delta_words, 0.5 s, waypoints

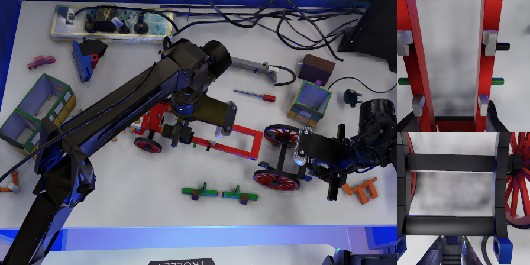R 303 808 254, -34 94 8, 28 2 96, 22. L 13 773 339, 0 100 -1, -27 -1 -96, 64. Camera 856, 5 92 38, 100 -6 0

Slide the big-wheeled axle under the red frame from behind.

R right 0 tipaway 0 close 22 L up 3 tipaway 0 close 41
